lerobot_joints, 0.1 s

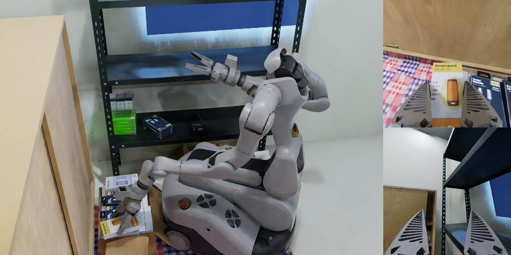R joints -118 -29 -7 -168 7 -6 -20, 415 -130 914, 92 18 34, 19 -98 0, 119. L joints 57 -5 -15 -75 -27 43 44, 580 388 275, 41 38 -83, 69 -73 0, 93. Camera -219 1467 1710, 30 -77 -56, -93 -37 0
{"right_j1.pos": -117.8, "right_j2.pos": -28.8, "right_j3.pos": -7.4, "right_j4.pos": -167.7, "right_j5.pos": 7.1, "right_j6.pos": -5.6, "right_j7.pos": -19.7, "right_grip.pos": 99, "left_j1.pos": 57.1, "left_j2.pos": -5.3, "left_j3.pos": -15.2, "left_j4.pos": -75.5, "left_j5.pos": -26.8, "left_j6.pos": 43.0, "left_j7.pos": 43.8, "left_grip.pos": 77}

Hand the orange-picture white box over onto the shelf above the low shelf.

{"right_j1.pos": -117.8, "right_j2.pos": -28.8, "right_j3.pos": -7.4, "right_j4.pos": -167.7, "right_j5.pos": 7.1, "right_j6.pos": -5.6, "right_j7.pos": -19.7, "right_grip.pos": 100, "left_j1.pos": 58.8, "left_j2.pos": -6.9, "left_j3.pos": -16.6, "left_j4.pos": -84.9, "left_j5.pos": -29.5, "left_j6.pos": 49.4, "left_j7.pos": 46.3, "left_grip.pos": 52}
